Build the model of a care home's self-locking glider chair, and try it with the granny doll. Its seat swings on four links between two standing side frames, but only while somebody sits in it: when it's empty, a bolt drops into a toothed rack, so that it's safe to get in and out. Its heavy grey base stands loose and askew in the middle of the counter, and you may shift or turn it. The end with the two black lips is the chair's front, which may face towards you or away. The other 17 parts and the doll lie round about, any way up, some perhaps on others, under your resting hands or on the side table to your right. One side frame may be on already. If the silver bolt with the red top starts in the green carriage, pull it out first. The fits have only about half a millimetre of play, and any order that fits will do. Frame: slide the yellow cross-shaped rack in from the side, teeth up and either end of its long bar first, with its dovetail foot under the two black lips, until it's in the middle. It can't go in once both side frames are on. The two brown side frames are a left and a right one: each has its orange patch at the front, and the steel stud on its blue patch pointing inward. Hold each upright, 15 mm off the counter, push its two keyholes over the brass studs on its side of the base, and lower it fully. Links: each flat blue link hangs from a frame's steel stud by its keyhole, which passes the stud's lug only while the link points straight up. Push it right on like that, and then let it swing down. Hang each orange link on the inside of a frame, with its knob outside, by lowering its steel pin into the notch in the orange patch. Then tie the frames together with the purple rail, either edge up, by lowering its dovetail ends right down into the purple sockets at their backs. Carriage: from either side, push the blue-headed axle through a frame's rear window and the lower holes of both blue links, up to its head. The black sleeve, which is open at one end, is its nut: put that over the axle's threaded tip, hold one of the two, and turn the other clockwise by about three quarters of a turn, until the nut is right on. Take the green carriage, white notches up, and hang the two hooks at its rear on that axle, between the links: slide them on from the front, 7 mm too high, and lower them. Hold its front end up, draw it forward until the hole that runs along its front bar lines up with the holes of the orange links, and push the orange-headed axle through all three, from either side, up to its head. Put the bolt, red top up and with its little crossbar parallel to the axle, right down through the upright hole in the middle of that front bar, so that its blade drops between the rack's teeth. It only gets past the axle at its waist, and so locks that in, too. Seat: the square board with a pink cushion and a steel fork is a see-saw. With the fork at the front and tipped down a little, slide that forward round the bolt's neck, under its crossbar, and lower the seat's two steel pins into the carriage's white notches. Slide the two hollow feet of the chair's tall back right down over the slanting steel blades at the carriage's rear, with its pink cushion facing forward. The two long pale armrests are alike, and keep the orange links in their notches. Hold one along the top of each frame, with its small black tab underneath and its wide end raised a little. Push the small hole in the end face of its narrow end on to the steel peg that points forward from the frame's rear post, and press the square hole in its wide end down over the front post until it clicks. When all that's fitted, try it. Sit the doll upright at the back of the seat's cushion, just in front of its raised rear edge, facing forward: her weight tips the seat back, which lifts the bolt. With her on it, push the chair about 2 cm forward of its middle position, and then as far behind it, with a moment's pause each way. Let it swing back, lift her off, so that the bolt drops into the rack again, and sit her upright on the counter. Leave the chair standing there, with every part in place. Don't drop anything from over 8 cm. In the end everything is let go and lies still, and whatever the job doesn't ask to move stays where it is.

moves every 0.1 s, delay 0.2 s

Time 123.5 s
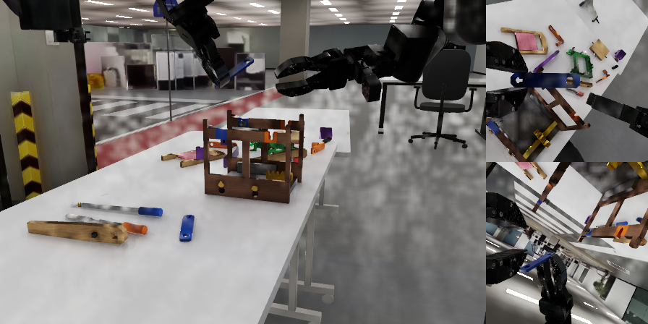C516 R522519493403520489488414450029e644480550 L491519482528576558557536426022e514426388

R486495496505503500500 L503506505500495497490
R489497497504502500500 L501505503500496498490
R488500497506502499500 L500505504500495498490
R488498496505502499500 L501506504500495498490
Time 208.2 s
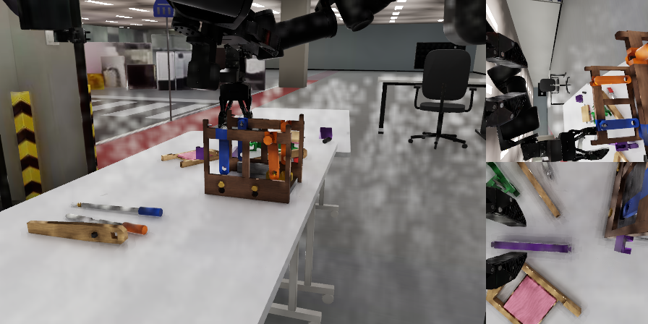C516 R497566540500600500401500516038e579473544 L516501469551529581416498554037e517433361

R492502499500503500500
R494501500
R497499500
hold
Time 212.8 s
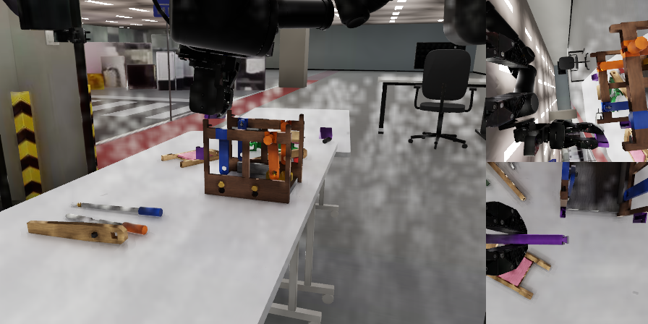C516 R484544523485598489404488527014e576471543 L511501460536513592408490538037e522442350

R494487466500501499490
R497492464501501496490
R497493464502500495490
R499498466504500494490
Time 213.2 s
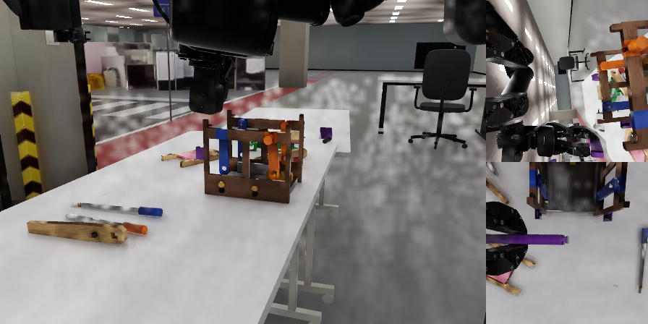C516 R482537510485598488405489530014e571470538 L510501460536512592408490538037e522442350

R500503466505501493490
R502505466505500493490
R503513475505500494490
R504519483504500496490
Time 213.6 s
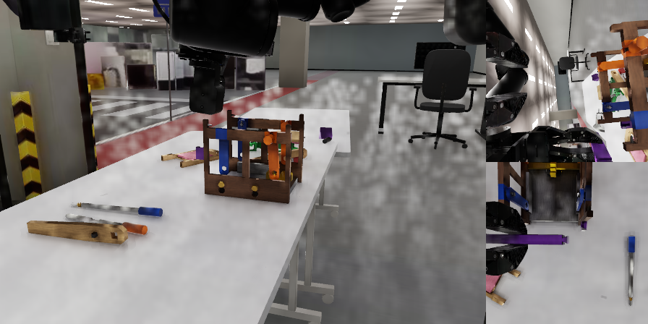C516 R481536496494600493405496530014e562468528 L511501460536512592408490538037e522442350

R505520488503500496490
R504513493
R503512497
R503513500
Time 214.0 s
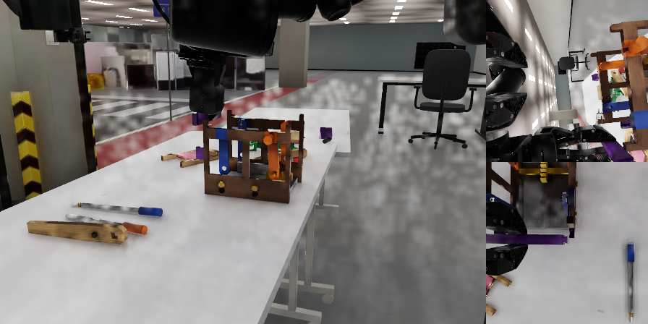C516 R482541489500600498405500530014e558468519 L511501460536512592408490538037e522442350

R504514498
R503511498
R503510498e499499500
R503509498e499498501
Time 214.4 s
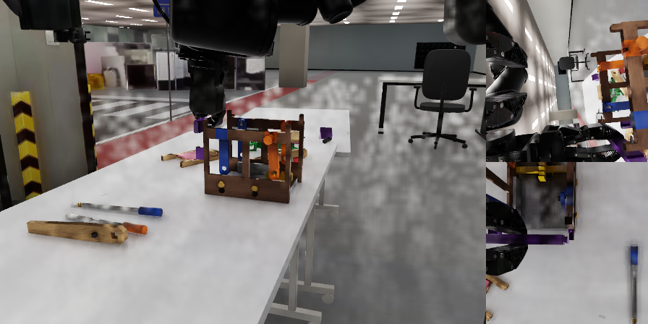C516 R483546488500600499405500530014e558470518 L511501460536512592408490538037e522442350

R502508501
R502508501
R502506500
R502504499
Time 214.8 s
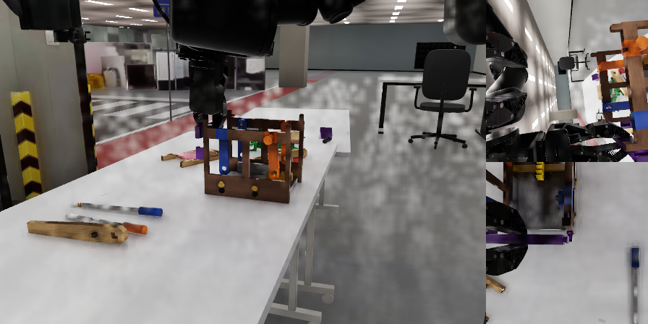C516 R484548488500600498405500530014e558470518 L511501460536512592408490538037e522442350

R501503499
R502503499
R502502499
R501502499
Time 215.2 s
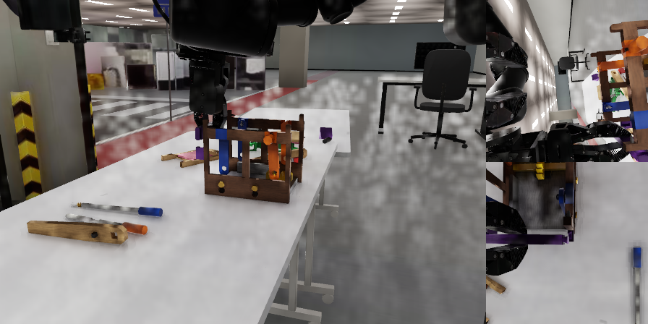C516 R484549488500600499405500531014e558470518 L511501460536512592408490538037e522442350

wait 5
R502502499
R504504498499501500490
R505505497
R502506499
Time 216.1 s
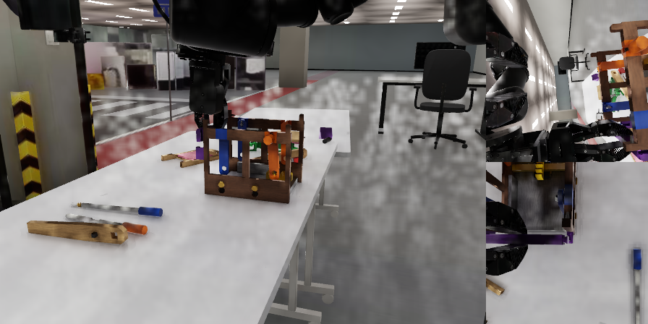C516 R485550488500600498405501530014e558471517 L511501460536512592408490538037e522442350

R500505500
R500503500
R499501499
R499503499501500500490
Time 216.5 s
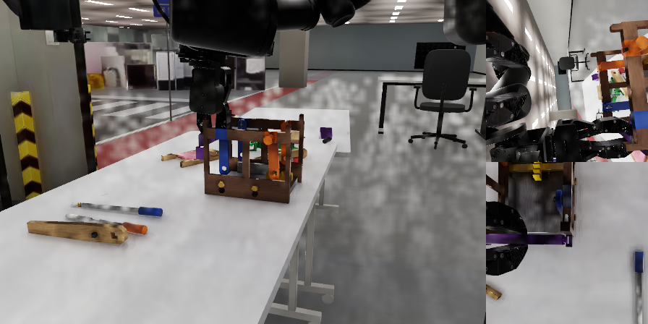C516 R486553487500600498405501531014e559472517 L511501460536512592408490538037e522442350

R500505500503500500490
R501507501
R500508501502500499490
R500505501e497496497
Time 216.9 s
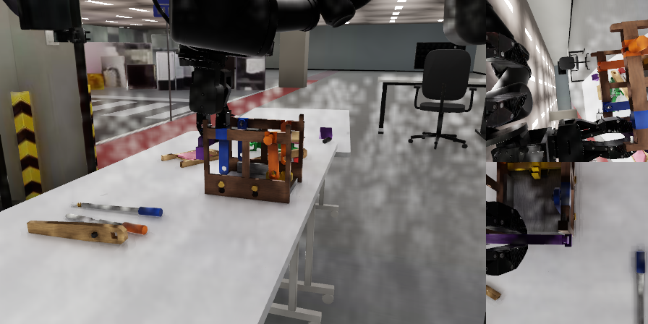C516 R486554487500600500405500531014e559472516 L511501460536512592408490538037e522442350

R500504500
R500504501
R500506501
R500505500
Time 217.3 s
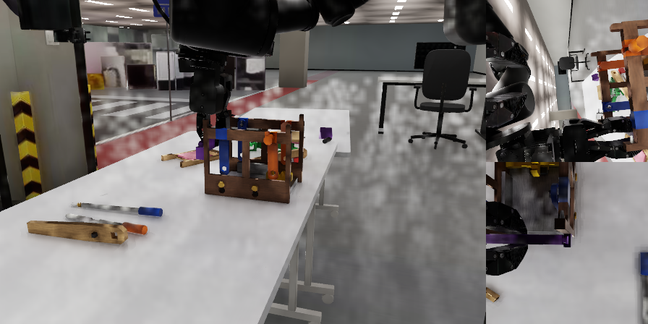C516 R486557487501600501405500531014e558472514 L511501460536512592408490538037e522442350

R500503500
hold
hold
hold
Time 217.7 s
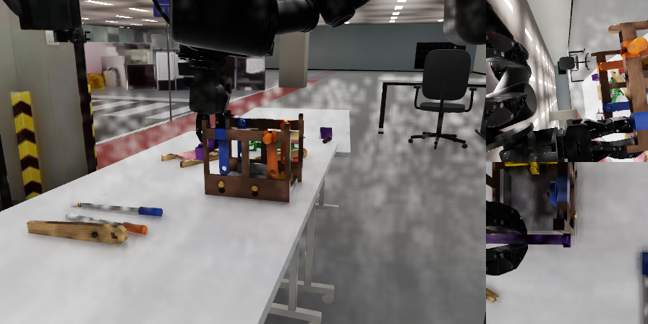C516 R485558487501600501405500531014e558472513 L511501460536512592408490538037e522442350

hold
R501501500500501500521
R501501500500501500521
R501500500500500500518
R499498500500500500508
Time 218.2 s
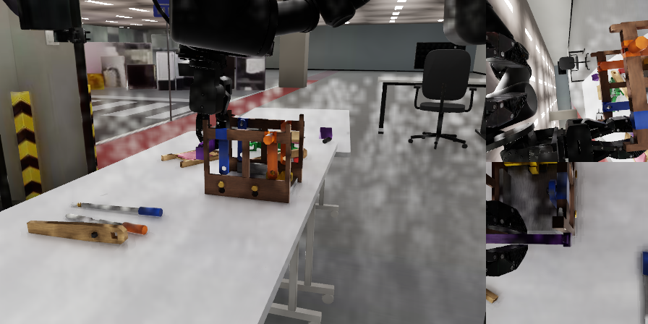C516 R486558487501600501405500531021e558473513 L511501460536512592408490538037e522442350

R499498500
hold
hold
hold
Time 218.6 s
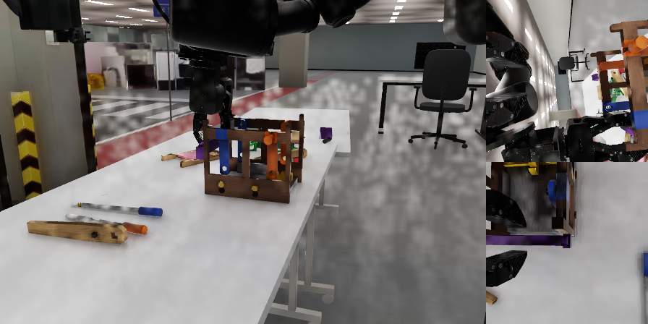C516 R486559487501600501405501531034e558472514 L511501460536512592408490538037e522442350

R499488500
R499476500
R499463502
R500456504500498501500
R502450510500496502500
R504448515499495502500
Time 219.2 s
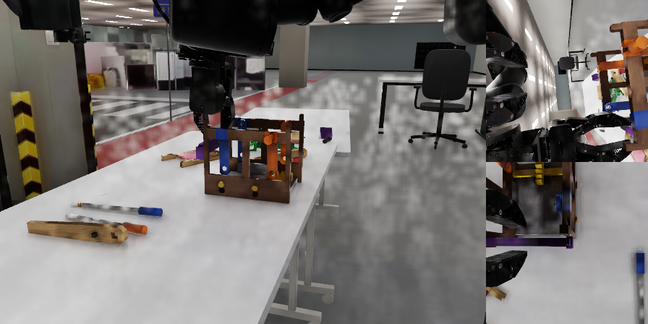C516 R487548487502600501405502531034e557468518 L511501460536512592408490538037e522442350

R508452523499493502500
R512455527498491502500
R514471530498490502500e520477542
R514484531498490502500e523482538
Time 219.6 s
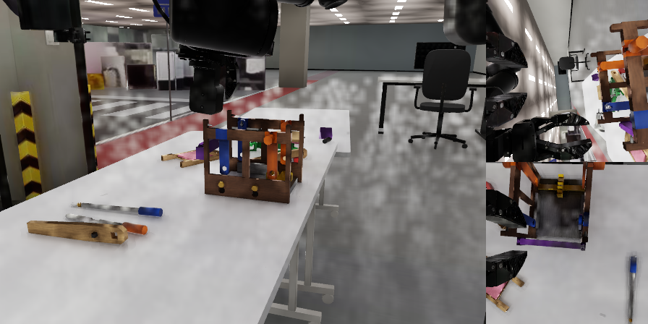C516 R490528494501600499403501523034e560459532 L511501460536512592408490538037e522442350

R515491532499490501500
R516495531498490501500
R515497531497490502500
R517501532497491501500
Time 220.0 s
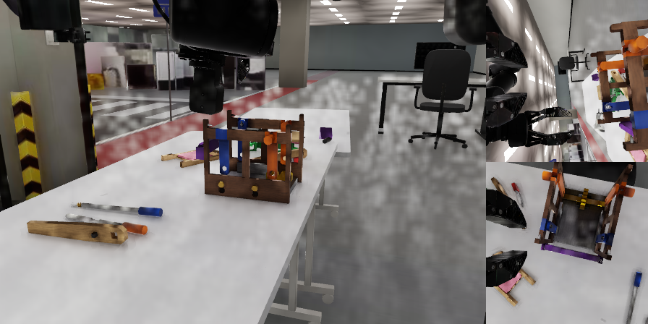C516 R496521507500600496400500508034e569453547 L511501460536512592408490538037e522442350

R510501519499495500500
R509503519499494501500
R513505525498491501500
R517507535497492501500
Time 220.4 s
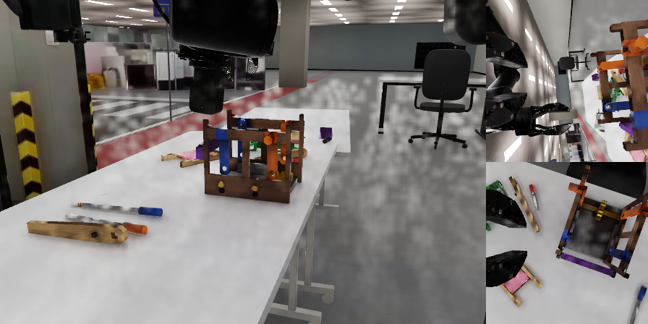C516 R501521517499600493400499496034e580452556 L511501460536512592408490538037e522442350

R516512531497491501500
R515516531498492501500
R515518529498492500500
R515523528498493500500
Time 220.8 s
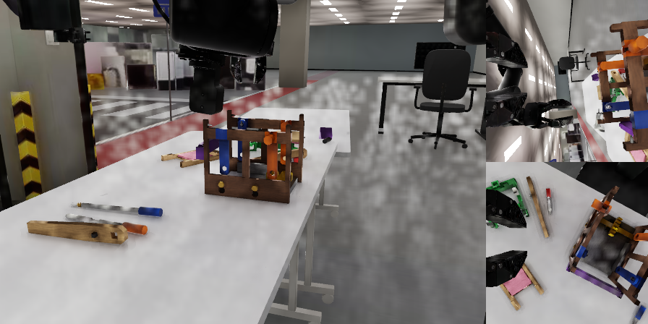C516 R507524529498599489402496482034e590451561 L511501460536512592408490538037e522442350

R514527526499494500500
R515529524499494500500
R513529523498494500500
R513531524499494499500
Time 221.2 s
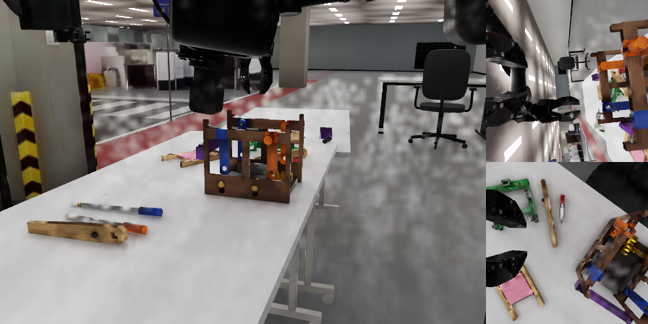C516 R512533539498599486404494471034e596452563 L511501460536512592408490538037e522442350

R513532523499495500500
R508520513
R509519514500497499500
R509524517499494500500
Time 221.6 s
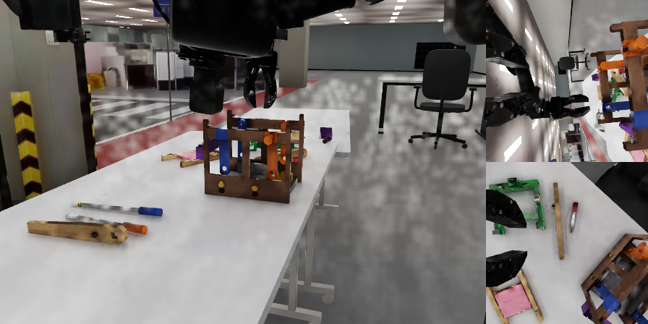C516 R516544548499599484407493464034e597454563 L511501460536512592408490538037e522442350

R513529520499495499500
R510520514499497499500
R507516510499497500500
R506515510
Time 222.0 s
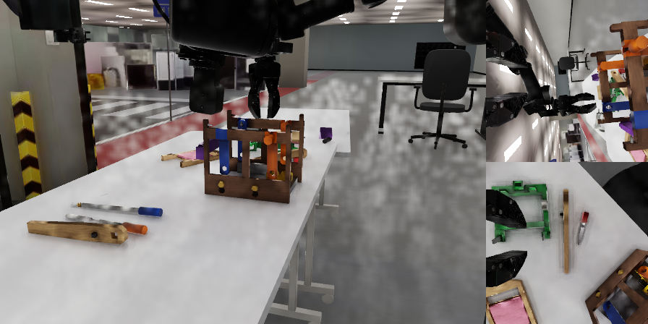C516 R519552554500598482410492458034e595457562 L511501460536512592408490538037e522442350

R508516511500498499500
R506513508500497499500
R505510507
R504508506500499500500
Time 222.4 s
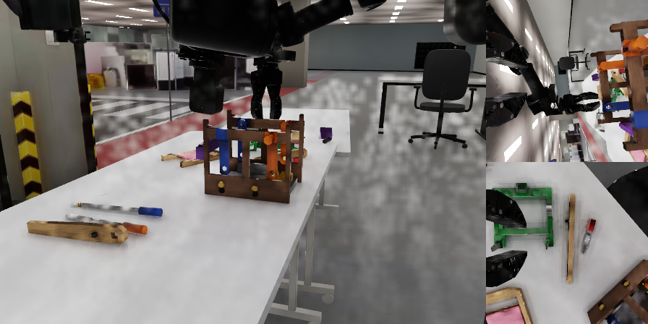C516 R521557557500598481412491454034e593459560 L511501460536512592408490538037e522442350

R504508505
R504508504499498500500
R505508504
R504508505
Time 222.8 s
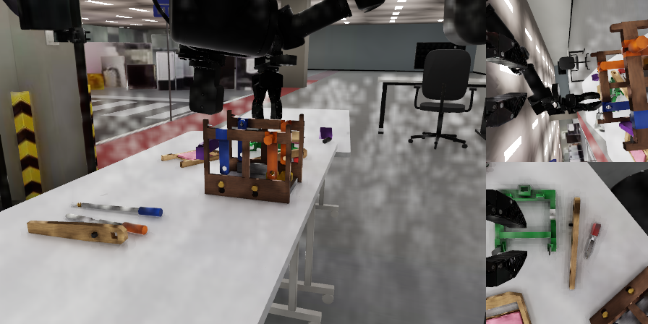C516 R522560560500598481413491452034e591460559 L511501460536512592408490538037e522442350

R503505502
R503503500
R502502500
R502502500
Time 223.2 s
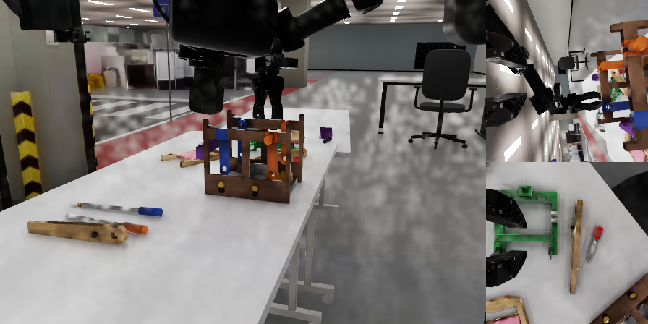C516 R523562561500598480413490452034e589461558 L511501460536512592408490538037e522442350

R502502500
R502501500
hold
hold
hold
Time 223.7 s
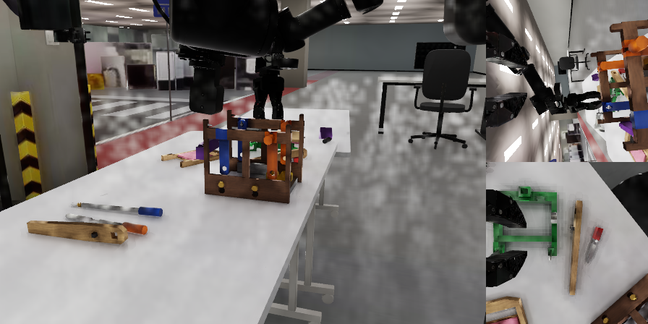C516 R523562561500598480413491452034e589461557 L511501460536512592408490538037e522442350

R501514498
R502528495500499500500
R504529494
R502521496
R501516498
R500514498
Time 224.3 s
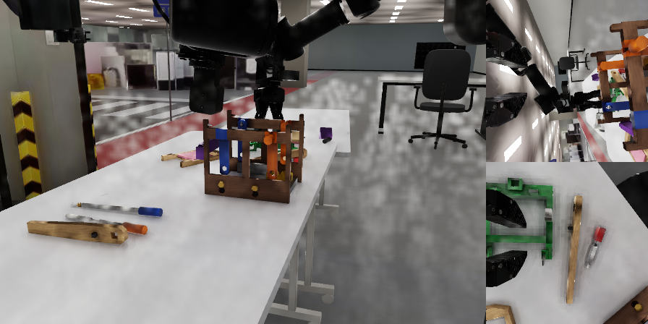C516 R524571559500598480414490451034e585465554 L511501460536512592408490538037e522442350

R501508499500500500466
R500503500501500500466
R500500501501500500476
R500500501500500500489
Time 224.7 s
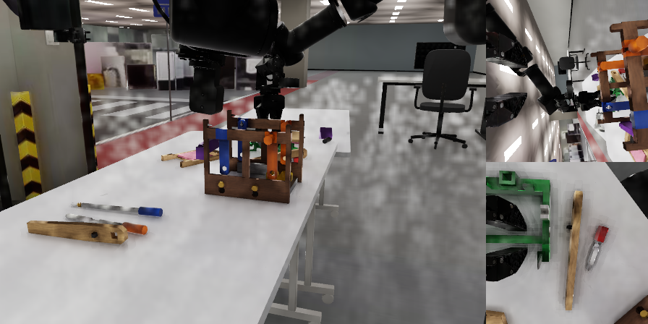C516 R524576558500598480414490450018e582467551 L511501460536512592408490538037e522442350

R500500501500500500489
R500500501500500500489
R500493501
R500487501
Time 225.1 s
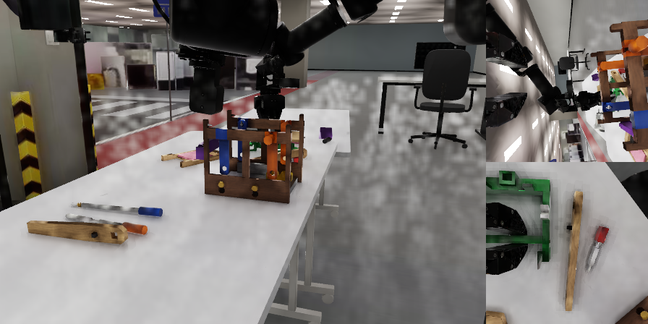C516 R524576558500598480414490450012e583467551 L511501460536512592408490538037e522442350

R498474499
R495463498
R494473498
R495489498
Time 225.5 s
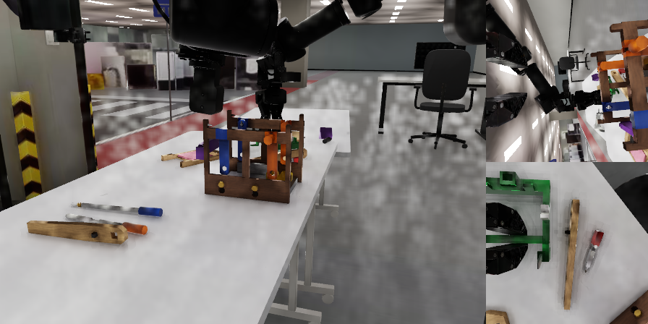C516 R526570559502598481413492450012e587464555 L511501460536512592408490538037e522442350

R497498498
R498499499
R498498499
R498498499
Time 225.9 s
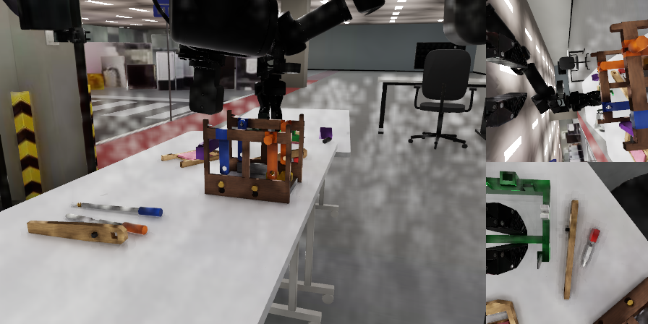C516 R524565558501598481414491450012e590462558 L511501460536512592408490538037e522442350

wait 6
R507488495498506500490 L502499488501501498500
R514476490496512501490 L505497476502502495500
R517477491496511501490 L504498475501501495500
R522485484495509501490 L505498476501501495500
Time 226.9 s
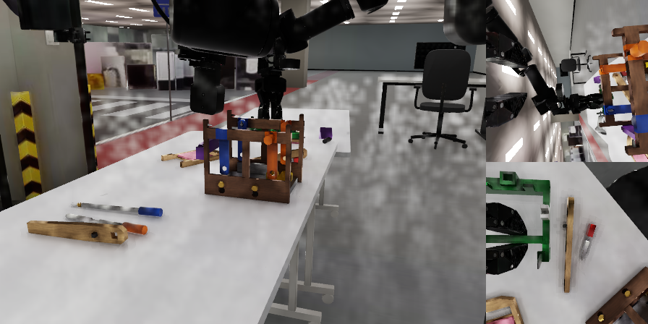C516 R525561557499598479411489457012e595460560 L512500457538510592408491539037e523442349

R526489479495511502490 L506496475502502494500
R528492479496510501490 L505497476502502494500
R528492477495510500490 L503499487501501497500
R529492476495511501490 L501500496
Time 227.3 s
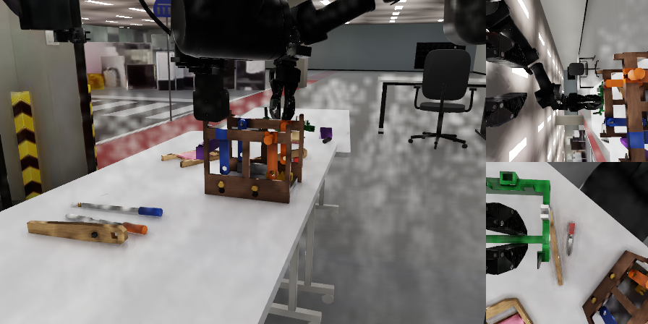C516 R533554552492596473405485473012e612453567 L514498447542505591409498542037e526443344

R531494478496511501490
R531495476495510501490
R532495475495511500490
R531494476495511500490
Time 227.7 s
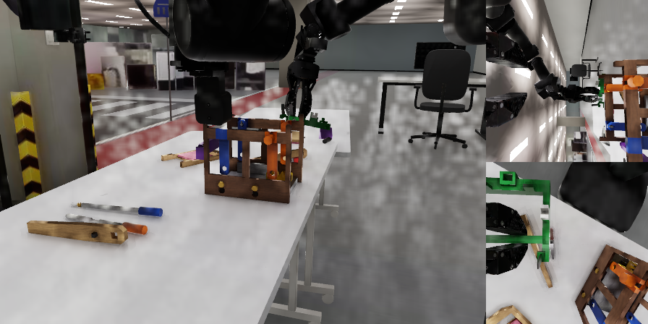C516 R544550543485594469402481491012e626445569 L514498445542504591409499542037e527444342

R528495472495510500490
R526497470495510500490
R525497467495510500490
R518499479497506500490
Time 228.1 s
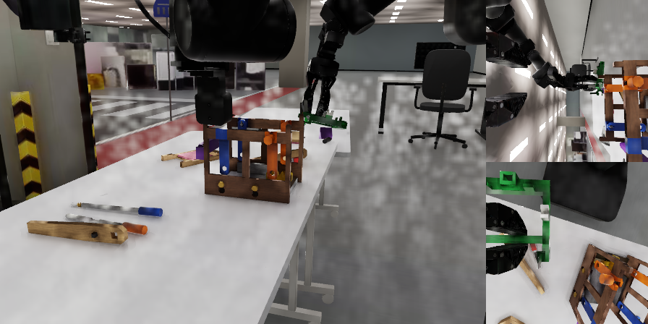C516 R554547533477591465403479508012e636438568 L514498445542504591409499542037e527444342

R511500476497505500490
R508500470497508500490
R511500460496508500490
R509500474497504500490
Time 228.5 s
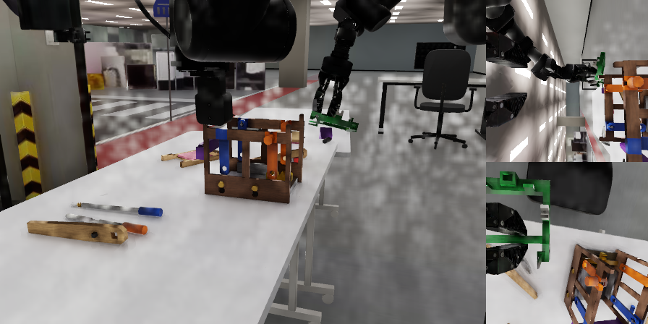C516 R558546524472589464405478521012e640435567 L514498445542504591409499542037e527444342

R505502474498503499490
R499503468498505500490
R500502457496505500490
R502502473498503500490
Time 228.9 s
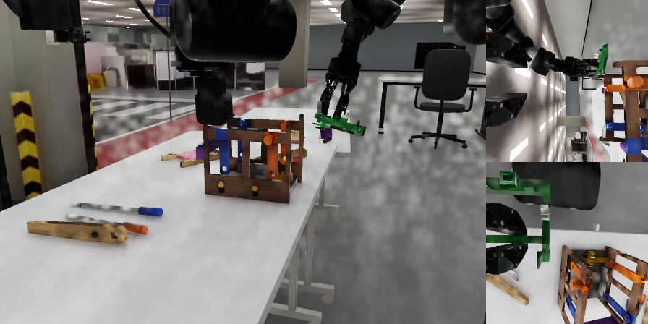C516 R559547512468588464407478530012e639436567 L514498445542504591409499542037e527444342

R501503474498502500490
R498505469498504500490
R498505460497503500490
R500503474
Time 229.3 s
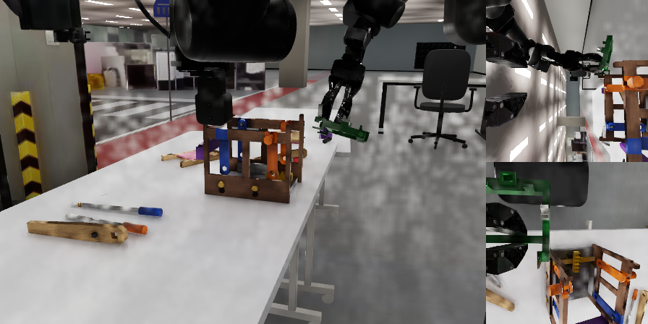C516 R558548501465586464409479536012e634443568 L514498445542504591409499542037e527444342

R498505475e489526496
R494508470500501499490e483536492
R493505465
R492507469
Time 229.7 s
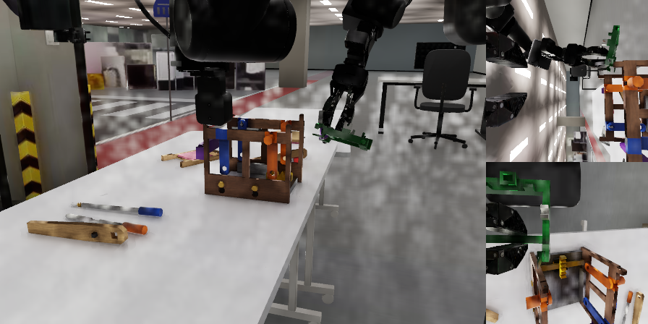C516 R557550489465586463410480539012e626453567 L514498445542504591409499542037e527444342

R491510469
R492510473
R491510473499499500490
R490513471
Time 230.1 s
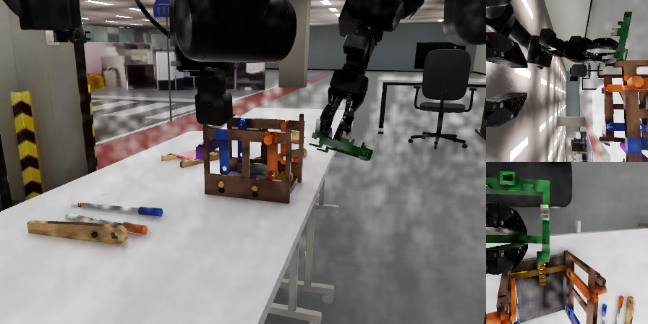C516 R553553476465586462410480539012e617467562 L514498445542504591409499542037e527444342

R491511474500499500490
R489512483504498494490
R483513491508498489490
R481504494505499495490
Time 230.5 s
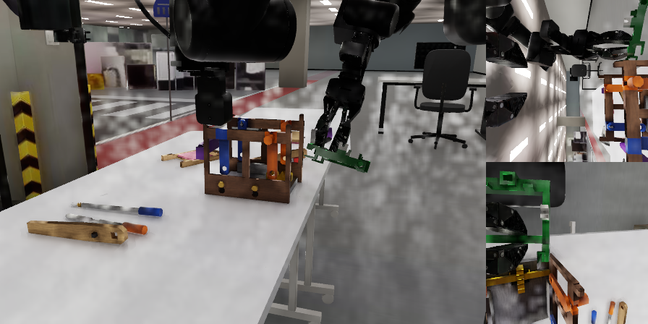C516 R549558466467587462409482537012e608477555 L514498445542504591409499542037e527444342

R482502501506499495490
R487506506508498490490
R482503504507499492490
R490503505504500496490
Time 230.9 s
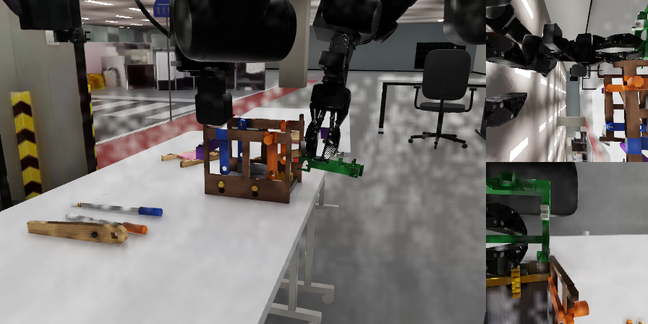C516 R543561464480593470406491534012e594482547 L514498445542504591409499542037e527444342

R494503503503499496490
R496504503504499495490
R492503503505500496490
R495504504504499495490e479489492
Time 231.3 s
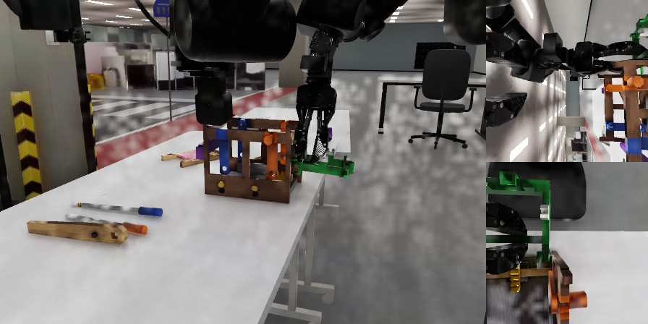C516 R539562465488596476405496532012e584480542 L514498445542504591409499542037e527444342

R494503503504499495490e478486494
R490503506505500497490
R494502504503500497490
R500502503
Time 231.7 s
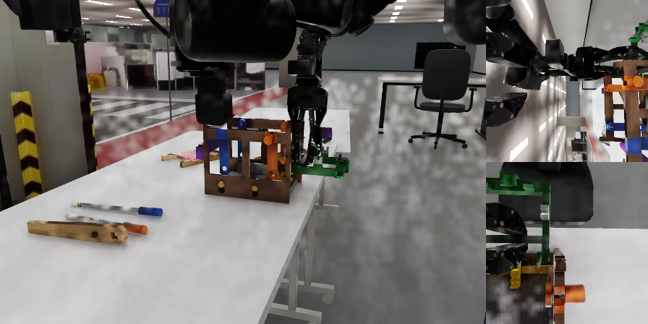C516 R536563466494598481405501531012e577477539 L514498445542504591409499542037e527444342

R500501502
R501501500
R502502500
R501501500
